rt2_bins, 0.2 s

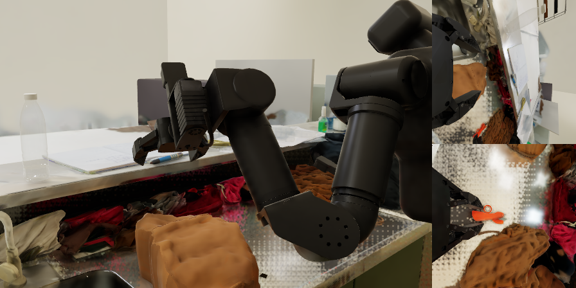R 322 -91 20, 44 11 -89, 24 -97 0, 44. L 375 452 312, 77 -29 -58, -35 -94 0, 103. Camera -363 936 520, 75 -64 -19, -65 -76 1

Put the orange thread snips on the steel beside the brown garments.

0 128 128 133 128 128 128 147 128 128 128 128 128 128 0
